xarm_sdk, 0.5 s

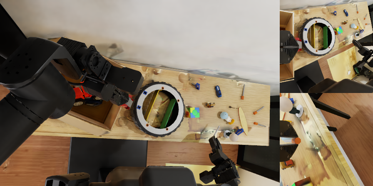R 159 -468 91, 52 -35 -78, 57 82 1, 14. L 314 113 419, -20 -54 -82, -94 34 0, 0. Camera 277 230 1019, 9 -27 -96, 8 -96 28
right.set_servo_cartesian([158.6, -468.0, 90.9, 179.3, 38.8, 144.7])
right.set_gripper_position(111)
left.set_servo_cartesian([314.2, 112.9, 418.6, -179.9, -35.0, -110.1])
left.set_gripper_position(0)

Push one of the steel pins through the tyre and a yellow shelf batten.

right.set_servo_cartesian([168.4, -422.9, 179.1, 179.6, 15.9, 144.1])
right.set_gripper_position(0)
left.set_servo_cartesian([314.4, 112.7, 418.7, -179.9, -35.0, -110.1])
